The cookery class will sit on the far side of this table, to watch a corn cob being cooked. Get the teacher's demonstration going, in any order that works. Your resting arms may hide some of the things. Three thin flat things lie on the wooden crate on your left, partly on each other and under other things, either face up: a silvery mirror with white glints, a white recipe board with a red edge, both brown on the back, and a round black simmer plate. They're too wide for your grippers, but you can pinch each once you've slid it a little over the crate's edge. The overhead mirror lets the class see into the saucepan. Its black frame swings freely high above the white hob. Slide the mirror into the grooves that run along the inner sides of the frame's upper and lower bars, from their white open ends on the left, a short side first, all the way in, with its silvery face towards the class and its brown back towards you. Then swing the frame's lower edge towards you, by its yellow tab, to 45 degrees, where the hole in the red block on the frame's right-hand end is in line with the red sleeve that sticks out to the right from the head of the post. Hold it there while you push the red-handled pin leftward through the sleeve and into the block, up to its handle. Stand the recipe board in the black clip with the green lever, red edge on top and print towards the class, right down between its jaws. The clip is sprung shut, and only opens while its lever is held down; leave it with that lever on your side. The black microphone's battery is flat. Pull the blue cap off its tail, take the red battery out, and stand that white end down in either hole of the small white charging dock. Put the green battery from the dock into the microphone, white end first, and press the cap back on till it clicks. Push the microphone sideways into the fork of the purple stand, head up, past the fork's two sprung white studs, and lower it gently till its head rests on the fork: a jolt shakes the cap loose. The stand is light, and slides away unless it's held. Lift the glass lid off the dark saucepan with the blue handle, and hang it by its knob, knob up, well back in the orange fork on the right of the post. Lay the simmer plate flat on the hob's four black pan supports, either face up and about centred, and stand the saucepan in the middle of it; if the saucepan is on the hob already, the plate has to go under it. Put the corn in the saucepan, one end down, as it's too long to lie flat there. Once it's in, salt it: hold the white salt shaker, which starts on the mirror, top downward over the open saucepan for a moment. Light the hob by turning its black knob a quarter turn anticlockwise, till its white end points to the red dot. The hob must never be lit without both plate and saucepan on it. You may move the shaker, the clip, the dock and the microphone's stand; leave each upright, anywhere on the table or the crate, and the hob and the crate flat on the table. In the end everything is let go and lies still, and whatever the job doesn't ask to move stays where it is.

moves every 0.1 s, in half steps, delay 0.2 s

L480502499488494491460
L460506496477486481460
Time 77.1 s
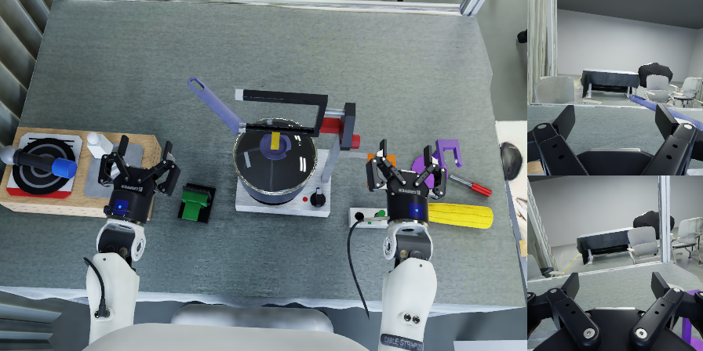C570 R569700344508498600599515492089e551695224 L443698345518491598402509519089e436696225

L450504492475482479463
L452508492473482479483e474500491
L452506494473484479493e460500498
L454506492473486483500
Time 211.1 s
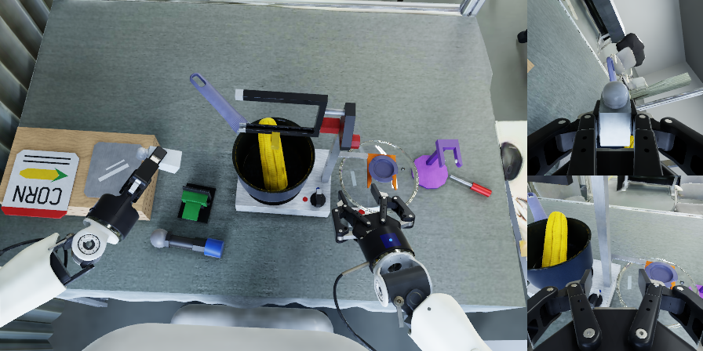C570 R542699317482546587598500521061e593676217 L449694333542521588454589501031e379664242

L437506523499494524490
L439504523501496524490
L433504525501496526490
L439504523499494524490
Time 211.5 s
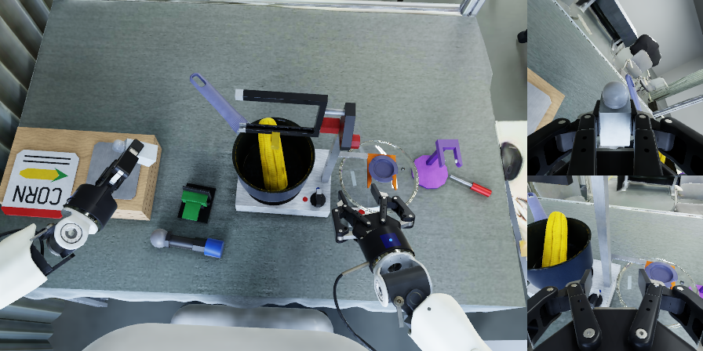C570 R542699317482546587598500521061e593676217 L437696338534528590438579499031e376660242

L439504523499494526490
L435504523499496528490
L437502523499496524490
L439502523501496524490
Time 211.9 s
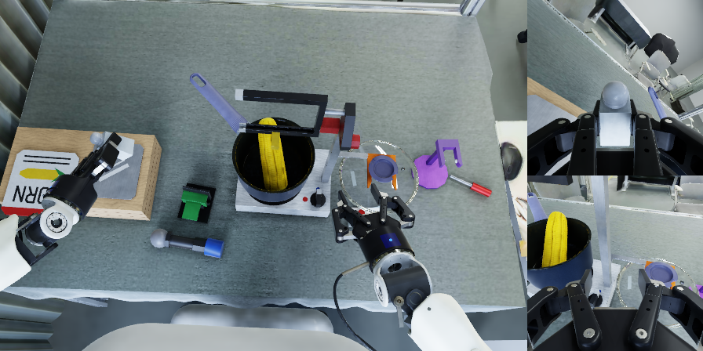C570 R542699317482546587598500521061e593676217 L424698342525535590425566496031e373655243

L435506525501496528490
L439504523499494526490
L439502523499494524490
L435504525499496526490
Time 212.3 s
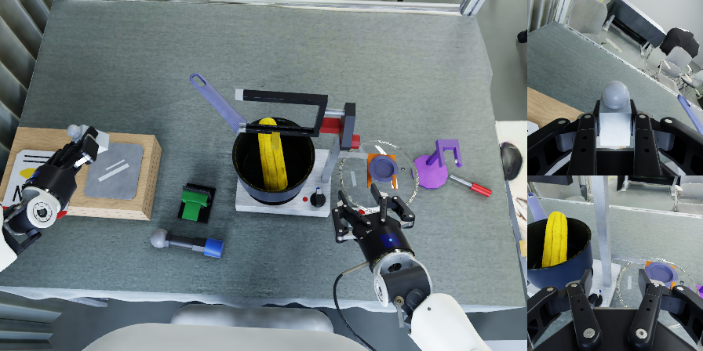C570 R542699317482546587598500521061e593676217 L411699347516539591414551493031e372652244

L437504523499496524490
L439502523499496524490
L433504525499494528490
L439502523501494526490
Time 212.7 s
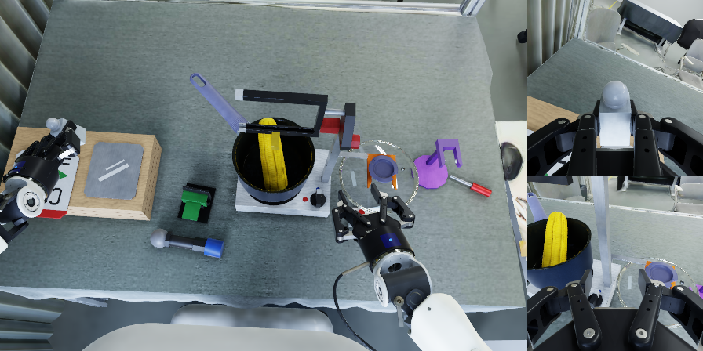C570 R542699317482546587598500521061e593676217 L399701351506542590407534490031e372650246

L445504522501496524490
L439508525499496526490
L445506522499496522490
L455514520499496518490
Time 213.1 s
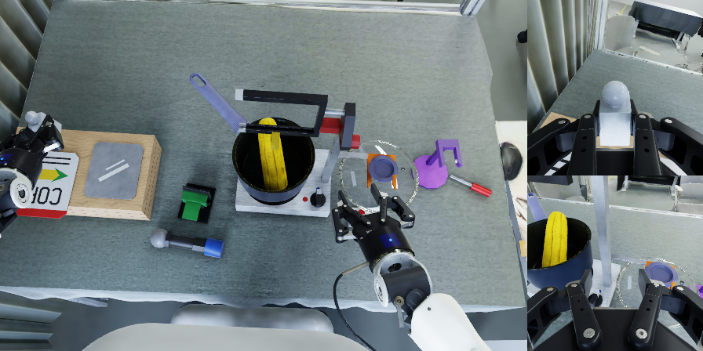C570 R542699317482546587598500521061e593676217 L385703355494543590402515486031e373649249

L457526518501498518490
L475520513501500512490
L492524506
L500528504
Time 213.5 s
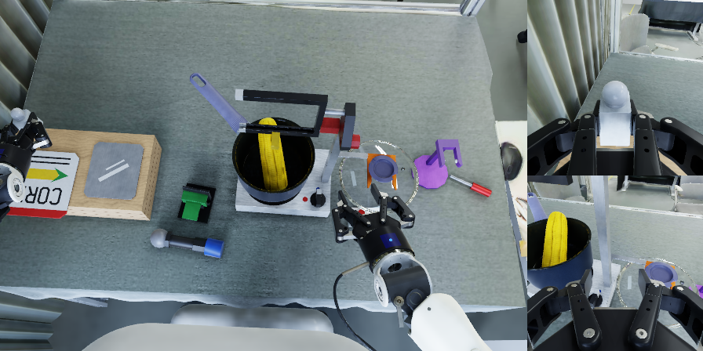C570 R542699317482546587598500521061e593676217 L375707359486542590401502484031e376651253

L502534502
L500530500
L502524500
L500518500
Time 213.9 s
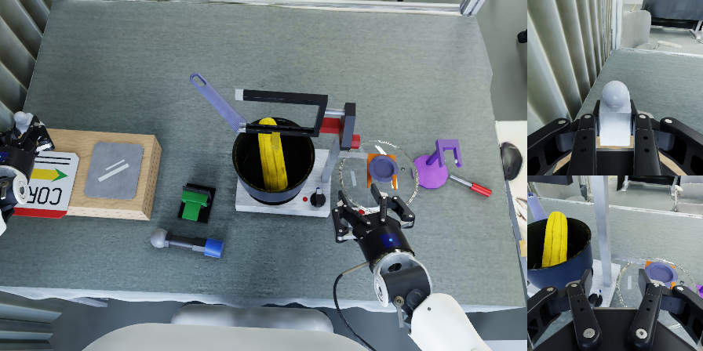C570 R542699317482546587598500521061e593676217 L374712359485542590401501484031e378654254

L502510500
L502510500
L502514500
L502516500
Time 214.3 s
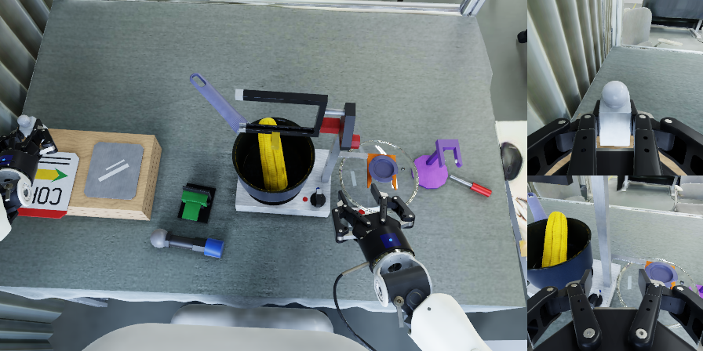C570 R542699317482546587598500521061e593676217 L374715359485542590401501484031e380656255

L502514500
L502508500500500502524
L502504500500500502524
L502500502500500500521
